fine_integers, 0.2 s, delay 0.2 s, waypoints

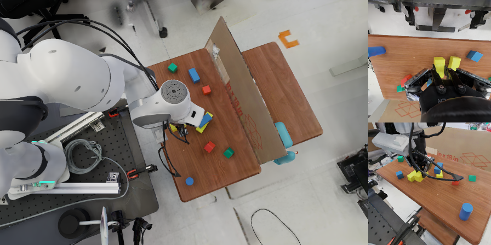R 505 0 61, 1 -2 -100, -10 99 -2, 28. Camera 447 -238 1029, 8 24 -97, 95 -31 0
50550,34,6059,-1567,31324,-270,2818

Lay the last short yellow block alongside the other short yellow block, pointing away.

50755,241,4547,-42,31436,-3,35
